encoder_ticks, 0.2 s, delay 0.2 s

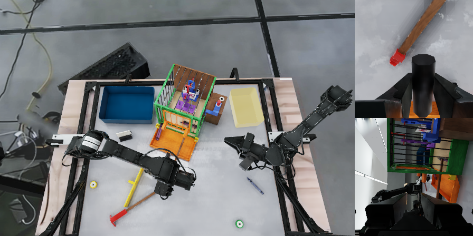R joints 40 45 13 18 64 -82, -11 -190 191, 43 89 -15, 1 -17 -98, 26. L joints -19 127 105 -67 -9 93, -112 40 52, 15 -7 -99, 37 93 -1, 20. Camera -277 -1 1026, 40 1 -92, -1 -100 -1
2507,2559,2199,2249,2780,1120,26,1834,3497,3237,1290,1943,3106,20

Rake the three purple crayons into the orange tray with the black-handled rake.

2507,2559,2199,2249,2780,1120,26,1753,3497,3242,1274,1948,3023,0
